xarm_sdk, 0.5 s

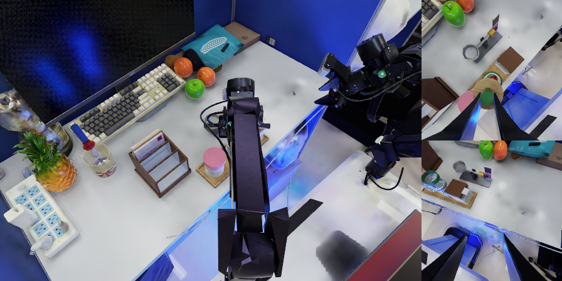R 255 -247 184, 58 28 -76, 44 -90 0, 56. L 324 38 166, 37 -33 -87, -65 -76 1, 20. Camera 18 368 766, 44 -35 -83, -62 -78 0
right.set_servo_cartesian([254.8, -246.5, 183.8, 179.9, -40.2, 26.2])
right.set_gripper_position(538)
left.set_servo_cartesian([324.2, 37.5, 166.4, 179.6, -29.5, -40.5])
left.set_gripper_position(194)

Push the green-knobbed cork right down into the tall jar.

right.set_servo_cartesian([254.6, -246.4, 183.6, 179.9, -40.2, 26.2])
right.set_gripper_position(547)
left.set_servo_cartesian([330.2, 21.2, 159.6, 179.2, -29.9, -43.0])
left.set_gripper_position(0)
